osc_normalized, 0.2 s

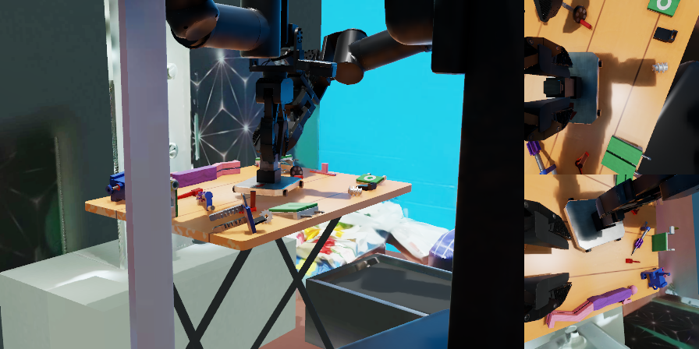R 487 -64 71, -13 70 -70, 98 18 0, 37. L 367 11 78, -1 0 -100, -54 84 0, 30. Camera -696 858 311, 78 -60 -20, -61 -79 0

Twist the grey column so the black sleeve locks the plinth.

[0.000, 0.000, 0.000, 0.000, 0.000, 0.000, 0.08, -0.007, -0.009, 0.002, 0.009, -0.007, 0.219, 1.00]
